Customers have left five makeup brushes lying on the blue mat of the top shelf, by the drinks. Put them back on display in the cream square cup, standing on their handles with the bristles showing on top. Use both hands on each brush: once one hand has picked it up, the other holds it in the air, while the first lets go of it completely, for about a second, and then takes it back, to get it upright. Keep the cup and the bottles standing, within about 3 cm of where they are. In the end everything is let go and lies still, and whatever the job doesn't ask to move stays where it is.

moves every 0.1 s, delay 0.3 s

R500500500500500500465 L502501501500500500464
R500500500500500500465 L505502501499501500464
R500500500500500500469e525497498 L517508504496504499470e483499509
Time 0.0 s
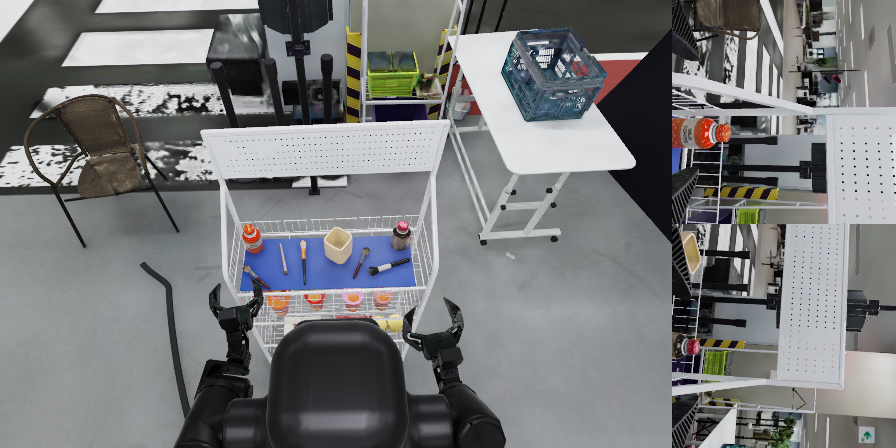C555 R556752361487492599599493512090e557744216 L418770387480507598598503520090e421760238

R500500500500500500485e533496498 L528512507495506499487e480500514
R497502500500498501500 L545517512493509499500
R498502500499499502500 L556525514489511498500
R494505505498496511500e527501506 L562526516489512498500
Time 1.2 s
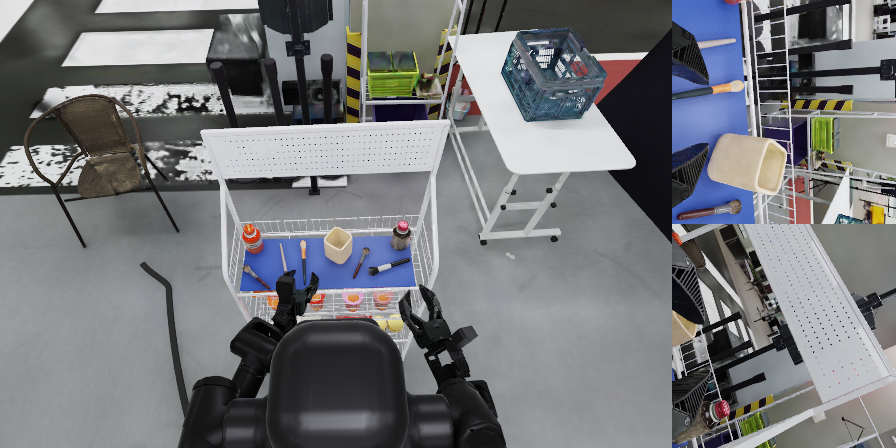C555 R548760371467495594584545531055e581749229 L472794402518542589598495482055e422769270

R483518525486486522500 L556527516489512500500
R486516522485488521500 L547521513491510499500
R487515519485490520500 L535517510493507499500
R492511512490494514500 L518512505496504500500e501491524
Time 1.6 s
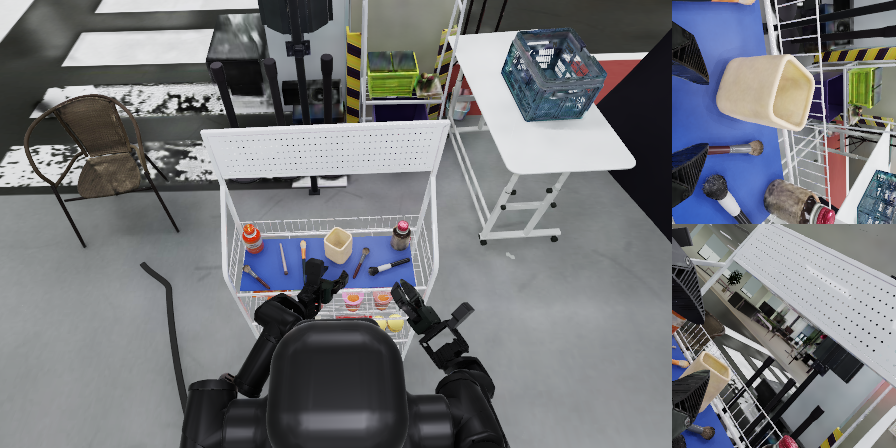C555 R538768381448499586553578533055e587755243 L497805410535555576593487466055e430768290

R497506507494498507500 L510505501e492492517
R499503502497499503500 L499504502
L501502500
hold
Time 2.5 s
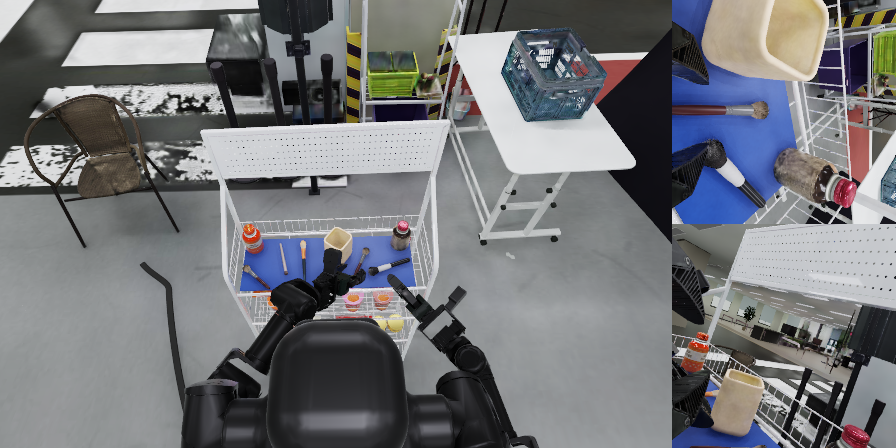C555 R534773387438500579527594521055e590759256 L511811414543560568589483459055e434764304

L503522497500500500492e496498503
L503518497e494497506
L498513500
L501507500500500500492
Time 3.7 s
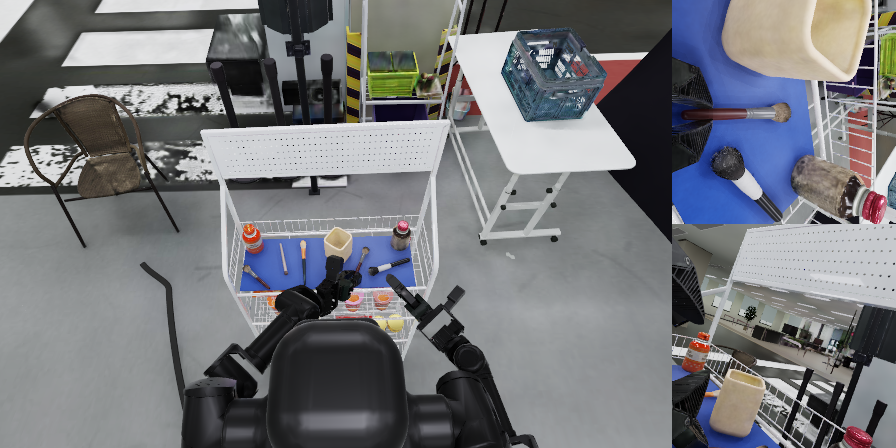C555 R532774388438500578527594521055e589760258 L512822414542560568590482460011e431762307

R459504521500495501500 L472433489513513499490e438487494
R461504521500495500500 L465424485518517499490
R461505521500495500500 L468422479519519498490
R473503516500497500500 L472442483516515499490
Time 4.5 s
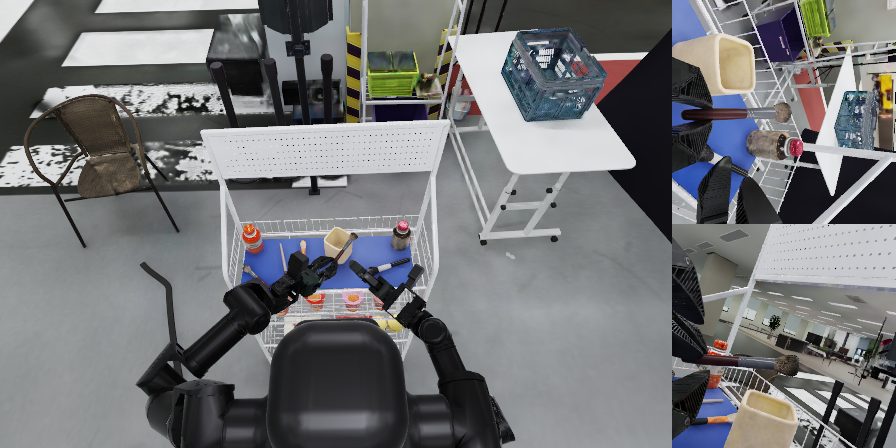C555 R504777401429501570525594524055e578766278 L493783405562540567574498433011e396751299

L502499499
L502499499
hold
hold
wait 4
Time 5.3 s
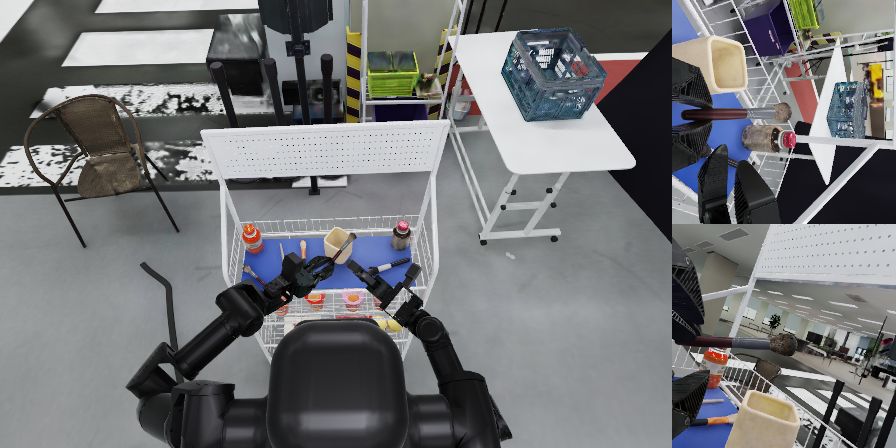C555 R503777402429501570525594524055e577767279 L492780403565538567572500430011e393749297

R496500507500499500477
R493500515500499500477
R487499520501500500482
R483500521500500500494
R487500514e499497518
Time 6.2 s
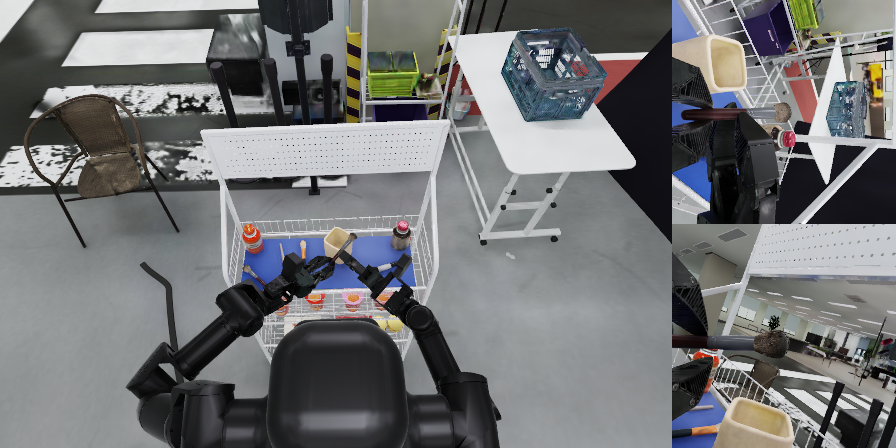C555 R497777411429500570524594524032e573766289 L492780403565537566572500430011e393749297

R500501500500500500493
R500501500500500499493 L499499499500500500538
R500501500501500499493 L498498498500500500538
R500500500511500489493 L492492493500500500531
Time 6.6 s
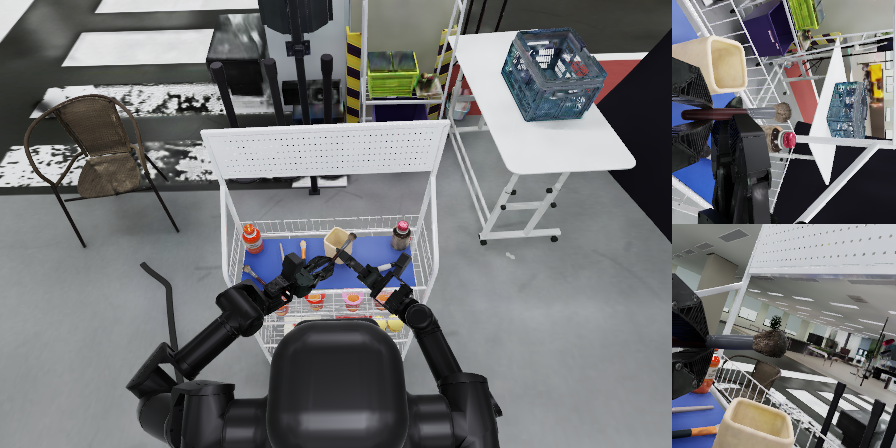C555 R496777411428500570524594524008e574766290 L492780403564538567572500430011e393749297

R500500500521500478493e515495503 L485487489500500501513
R499497499527499471493e517494504 L489479495500500502500
R497496499531499468493 L498473502499499503500
R497496498532499468493 L509472514499499503500
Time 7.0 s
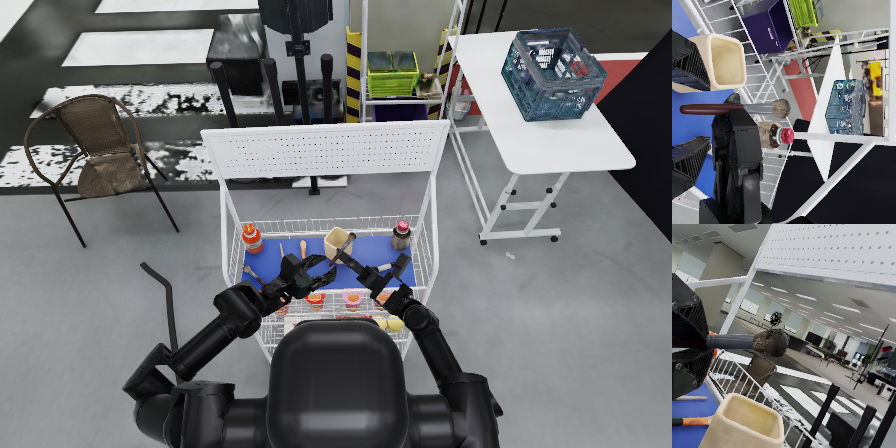C555 R497778411429501571535587534008e575766290 L491778401565537566571499430045e391747297

R498499498531499468493 L518476521
R499500499529499468493 L520490524500500501500
R499500500529500469493 L520504523
R500500500517500482493 L512507515499499502493
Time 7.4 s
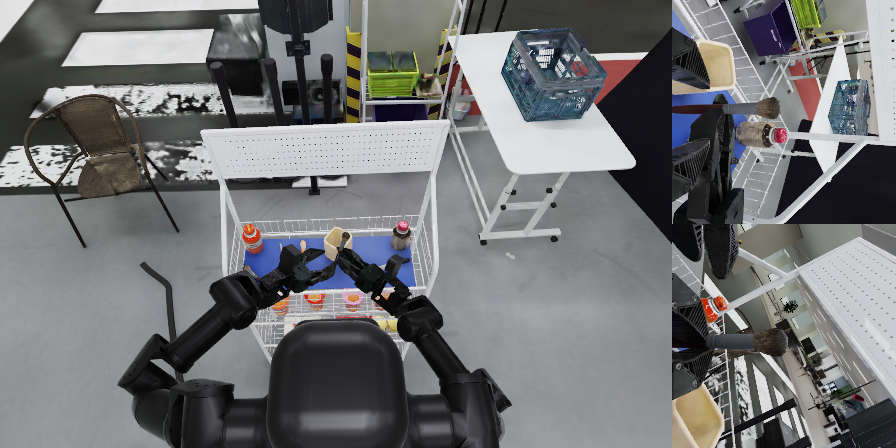C555 R496777411429500571565537566008e580763292 L492768402564541565571500430047e391745301

R500503499505499494493 L503505507499499501493
R501501500502499498493 L499503505500499501460
L500504503500500501460
L500502502500500500469
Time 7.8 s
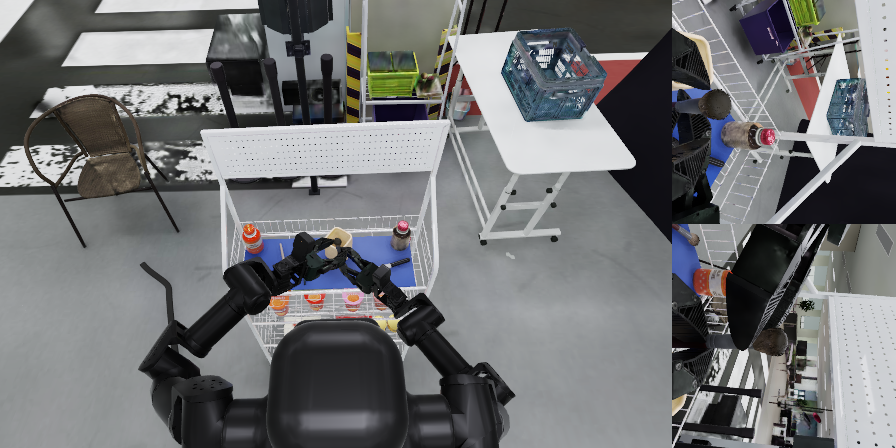C555 R496777411429500570570491571008e582762294 L499767409564542565571500430045e399746309

L501502499499500500487
L501502499499500500487
L501502499499500500487
hold
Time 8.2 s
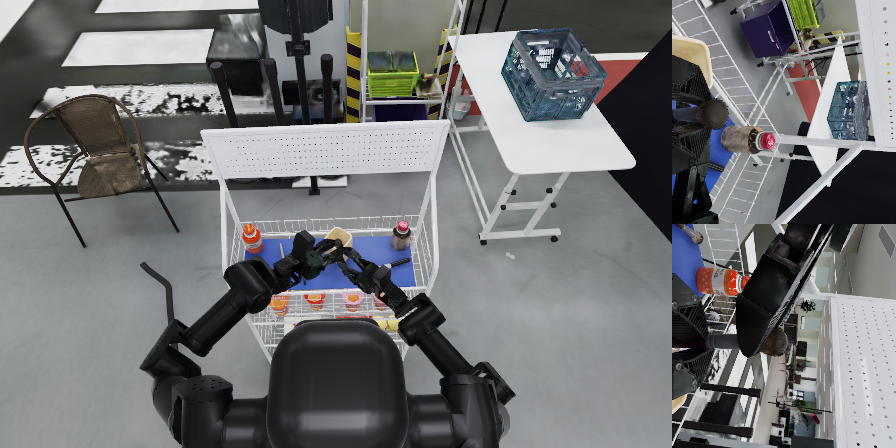C555 R497778411429500570570490571008e583762294 L499768411563542565572501430014e399746310

L501502499
L501502499
L501502499
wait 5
R500499499500500500530
R502499497500500500530
R513500488500501500524
R526505480499502499509 L497499503
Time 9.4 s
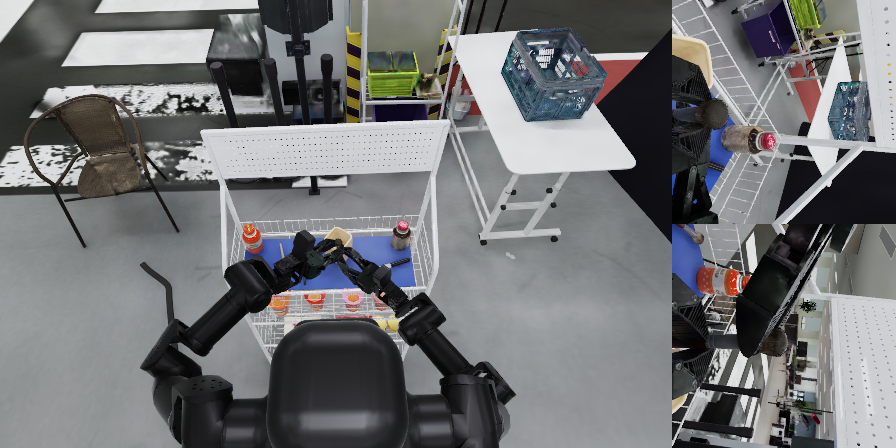C555 R496778411429500570570490571010e583761294 L499768411563542565572500430014e399746310

R532505475 L498499515499495502490
R532502474 L499499528497491503490
R532503474 L501496542496487503490
R531503475 L499498551494484504490
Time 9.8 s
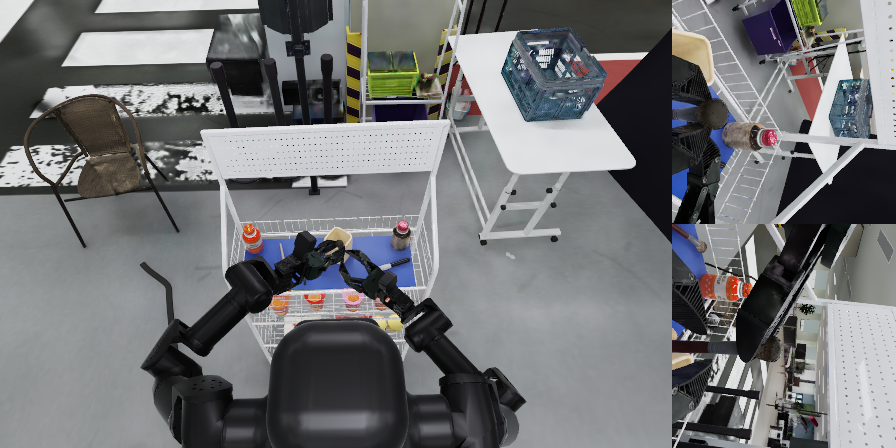C555 R501777404428500569569489572036e589760289 L500769411562543565572500431014e401747312

R522504484 L501497553493484505490
R514504492 L499497554494483505490
R509502498 L498503540496487503490
R508503501 L497512525497492502490
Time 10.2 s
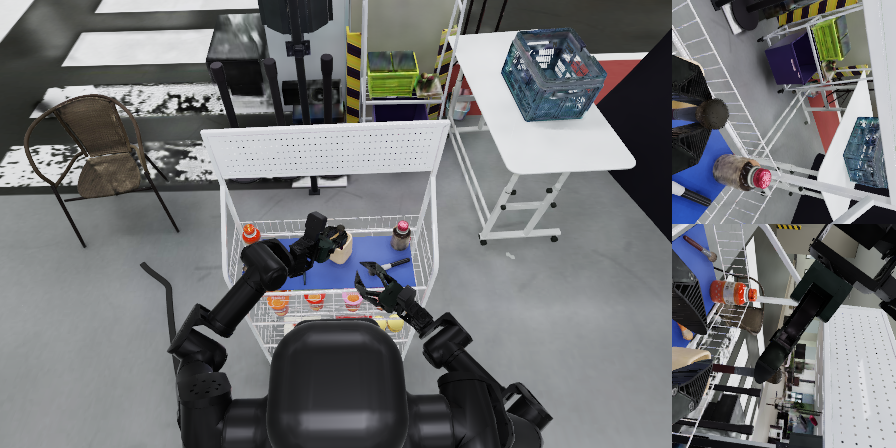C555 R512777394428500569569489572037e598756280 L500770427547552571584499446014e415746322

R506503502 L494526512498495502490
R506503502 L497534502
R506503503 L497542496
R506504503 L496541496e494508492
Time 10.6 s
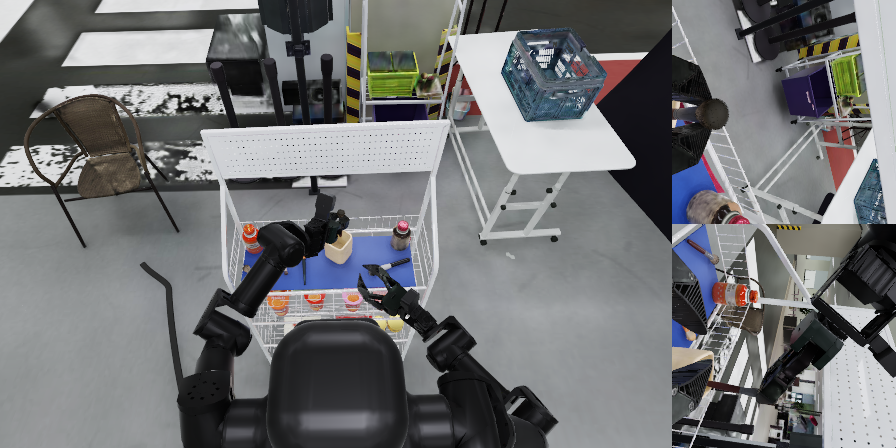C555 R514777392428500569569490572037e600755278 L500773441533558574591499460014e428742330

R506504503 L495538498e494506494
R506504502 L495535498
R506504502 L496524499
R506504503 L497514500
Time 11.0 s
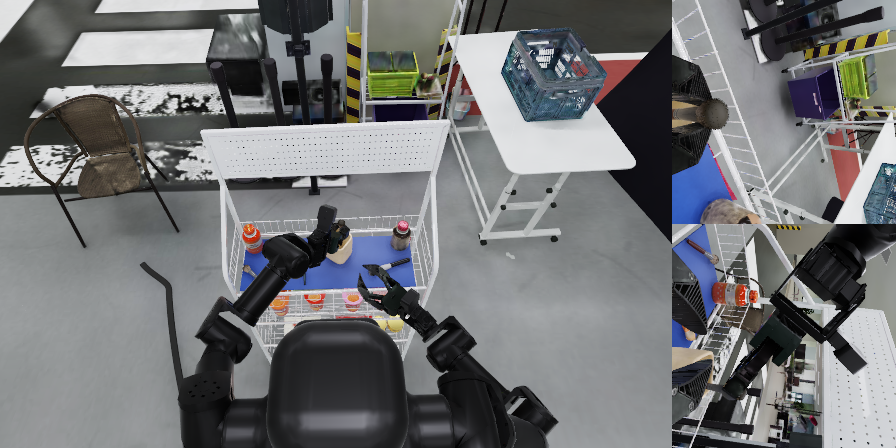C555 R514777392428500569569490572037e600755278 L500788440533558574592499460014e428745328

R506504503 L498505501501500500514
R506504502 L499503500500500500512
R506504502 L498502501500500500510
R506503503 L497500502e496497502
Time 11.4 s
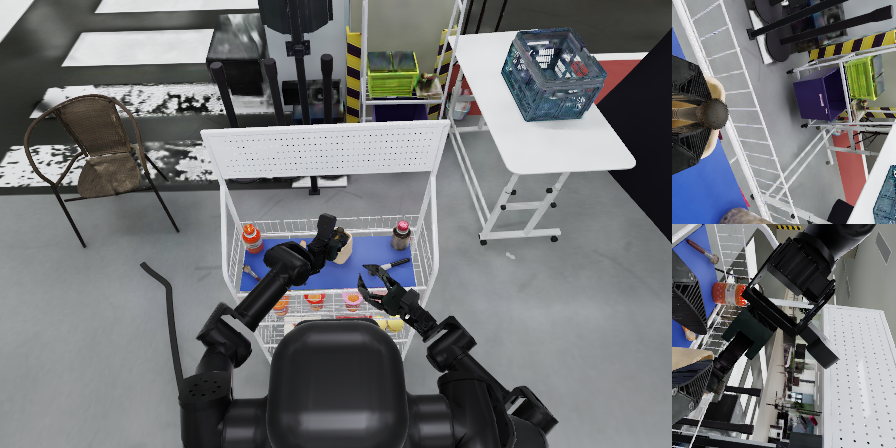C555 R514777392428500569569490572037e600755278 L499796440532559574592500460015e428747326

R506504503 L498499502
R506504502 L496499503
R506504502 L497499502
R506503503 L497499502
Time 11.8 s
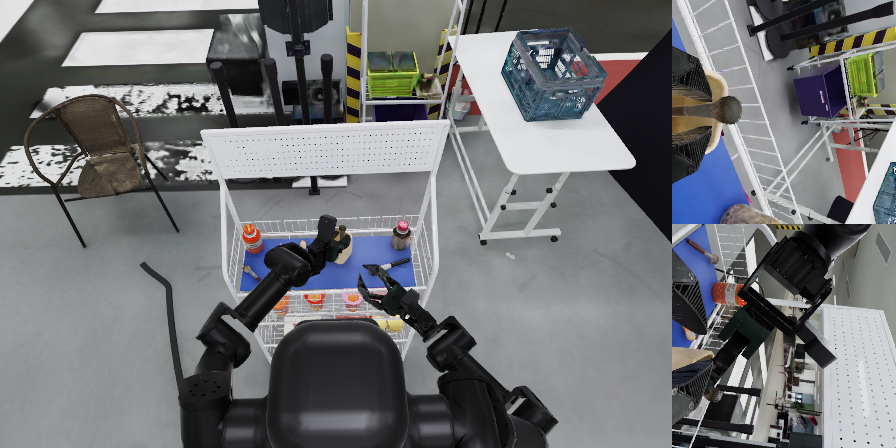C555 R514777392428500569569490572037e600755278 L500797439533559574591499460025e428747326

R506504503 L497499502
R506504502 L497499502
R506504502 L497499502
R506503503 L498499502
R506504503 L499499501
R506504503
R506504502
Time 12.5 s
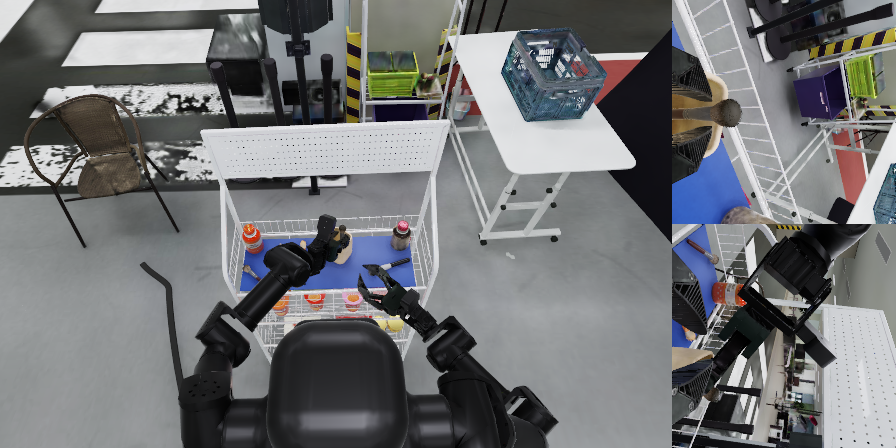C555 R514777392428499569569490572037e600755278 L499797440533559574592499460025e427747326

R506504502501501498517 L497494496
R506503503503501496517 L495488493
R506504503510502488513 L494479488
R505504503516502482505 L493474484
R505505503520501477500 L488479485500505502500
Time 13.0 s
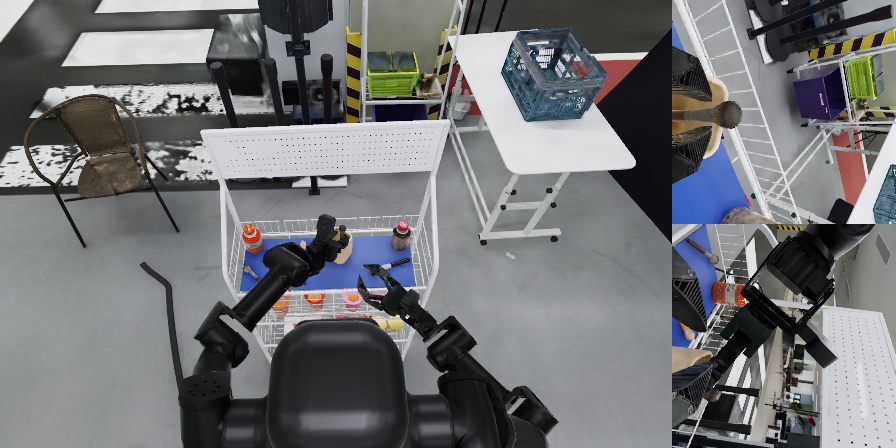C555 R514776392428499569569487572045e600755278 L498796439532559574592500460025e426747326

R506505503523502474500 L484486486500509505500
R506504503525502474500 L472499488499517512529
R505504503524501474500 L467509487497525517529
R506503504524502474500 L453514489497529521521
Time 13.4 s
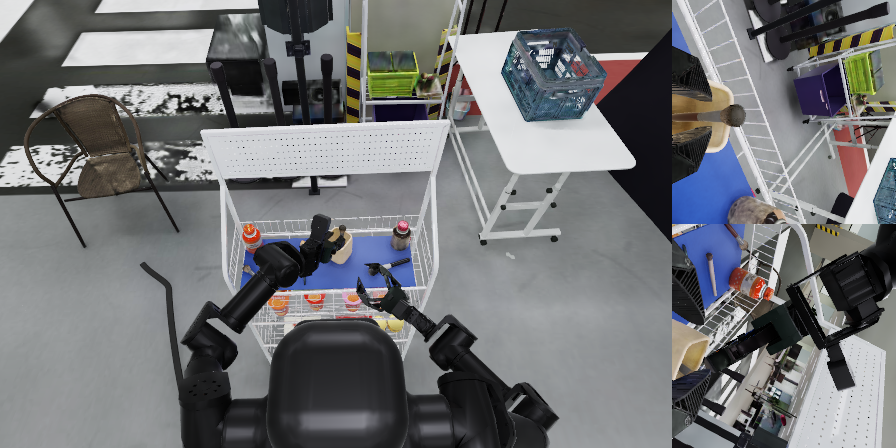C555 R513777392428500569560450562053e601754280 L494788432534560572590502456025e418745324

R505501503525502474500 L451516487497532523508
R503501502524501474500 L447519486497533524500
R503500503525501474500e501499499 L448520485496533524500
R503499503525501475500e500500498 L445521485496533524500
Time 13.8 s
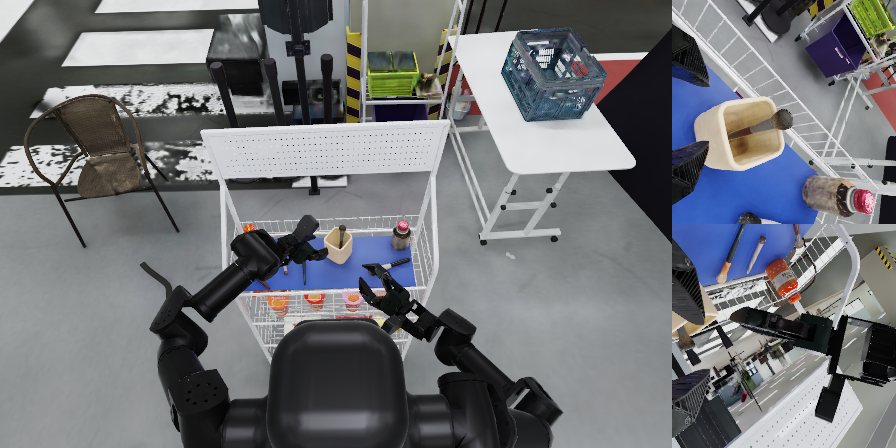C555 R513778392428500569532412533053e603752282 L479792426542573554563518425052e404731327

R504500503525502476500 L445520486496533524500
R503500501525501475500 L443520486496532524500
R503500501524501474500 L445520486496533523500
R503498502525501475500 L446519487496532523500
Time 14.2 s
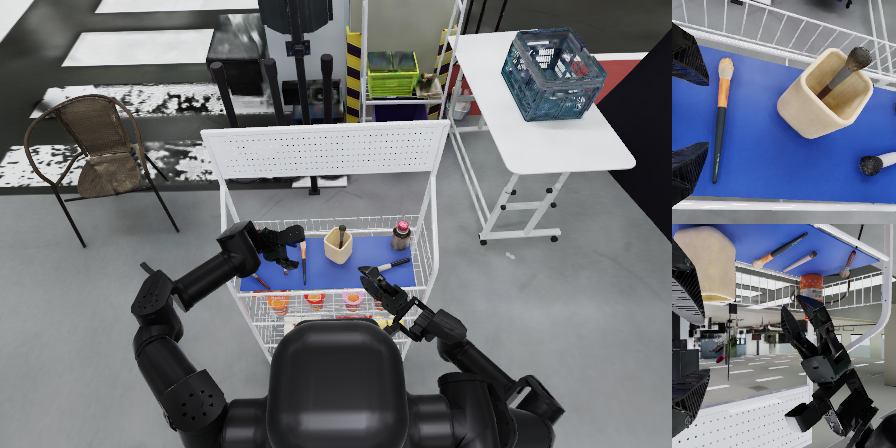C555 R513778392428500569495400495053e604751282 L458800418535590528509526404053e396717329

R503499502525501475500 L448518488496531522500
R503501502522501477500 L459514490497525518500e507502504
R504501502519501480500 L466511492497518514500e505503502
R505501502512501488500 L484507495498511507500
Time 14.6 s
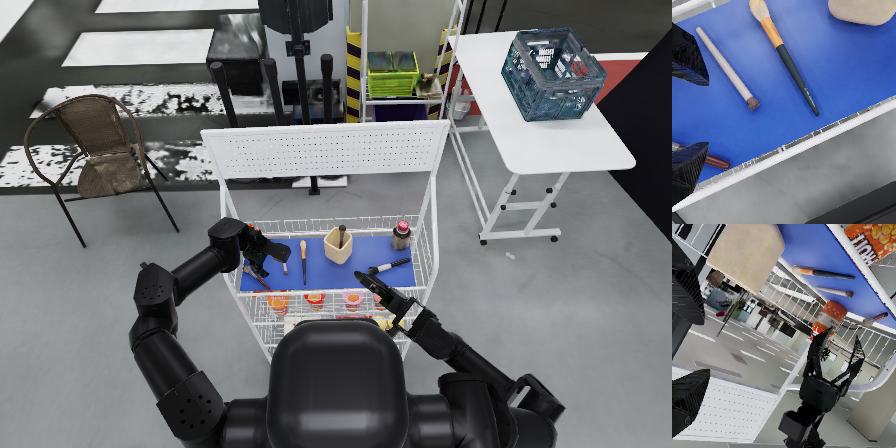C555 R512778392428500569459419458053e604750283 L436808411511599509455514412053e397712331

R505502502506500494500 L491503499499505504500
R505502502502500497500 L497500500
R505501502
R504501501
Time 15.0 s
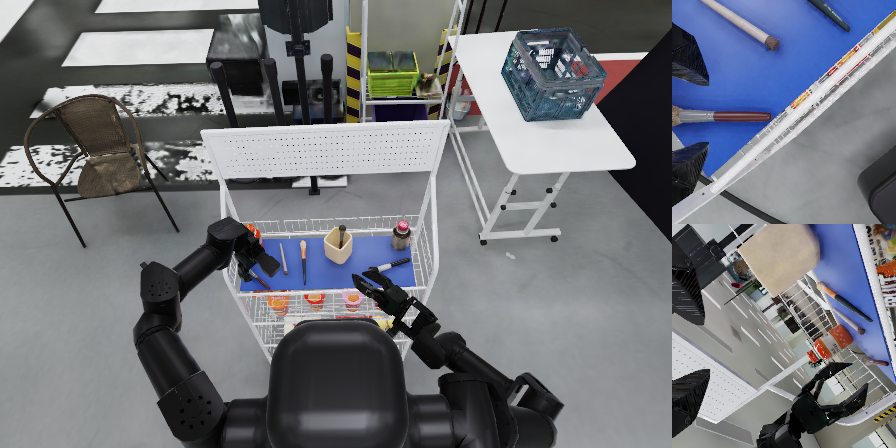C555 R512778392428500570443442441053e604750283 L424812408496600505434501425053e399713333

R504500501
R504500501
R504500501
R504500501
R504500501
R503500501
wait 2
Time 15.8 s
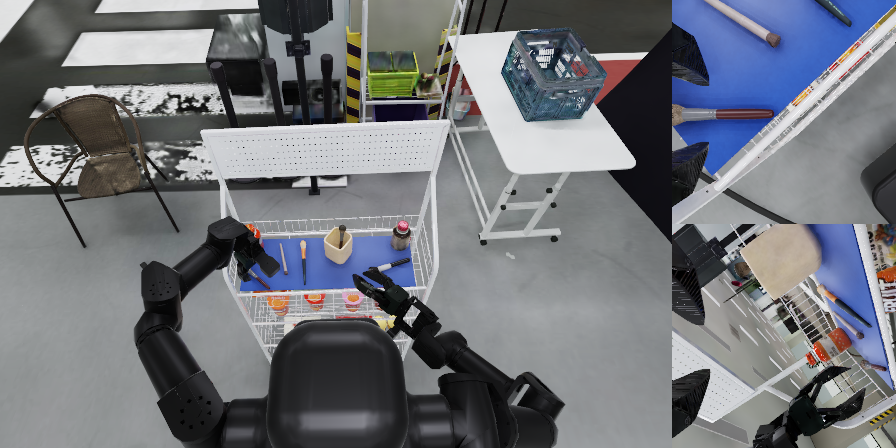C555 R512778392428500569442444441053e605750283 L424812408495600504433500426053e399712333

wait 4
L500508500500500500475
L500515500500499500475
L499520499500499500481
L497521500500499500493
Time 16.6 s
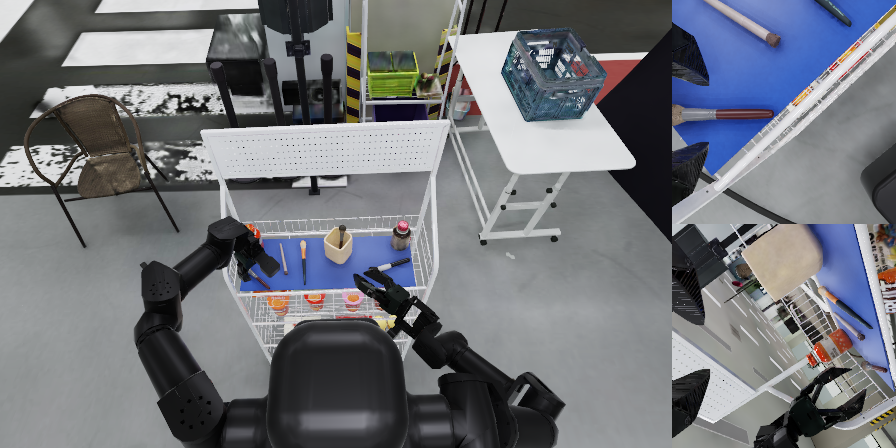C555 R513778392428500570442444441053e605750283 L424813408495600505433500426051e400713333

L498516500
L498511500
L499508501500500500492
L499507500500500500492
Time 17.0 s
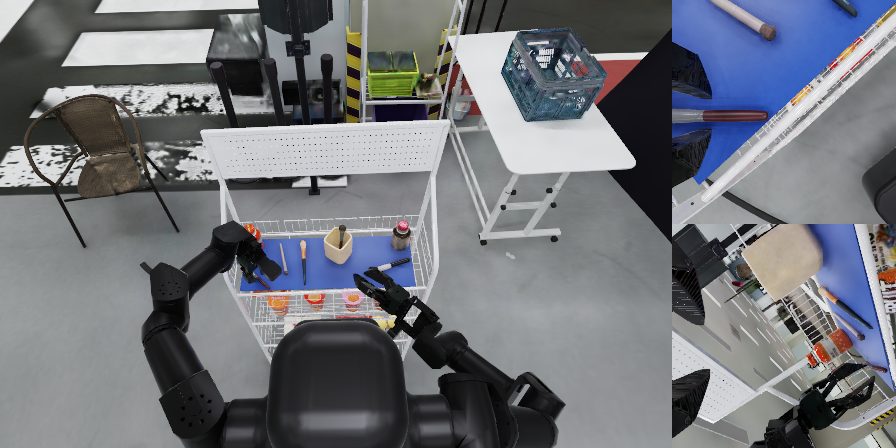C555 R513778392428500570442444441053e605750283 L424820408495600505434500425029e402716334

L499505500500500500473
L499504500500500500477
L500501500500500499487
L500498499500500499492
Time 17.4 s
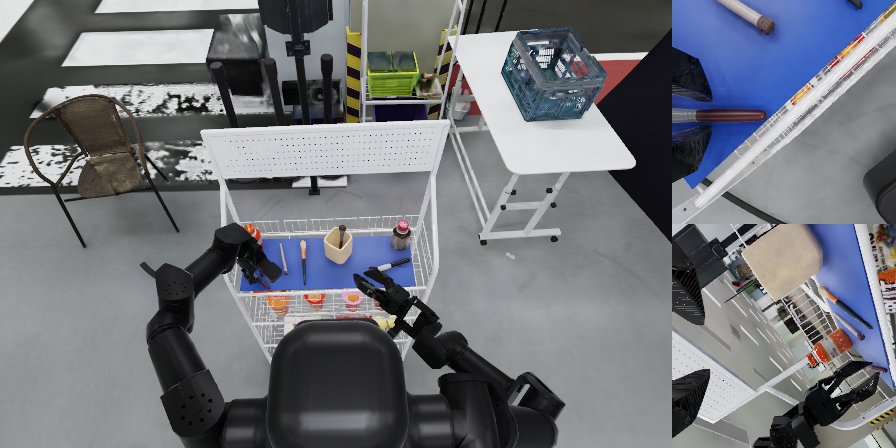C555 R513778392428500570442444441053e605750283 L424822408495600505434500425019e404718335

L502472497500500500492
L503446497500499500492
L507430502
L508428499
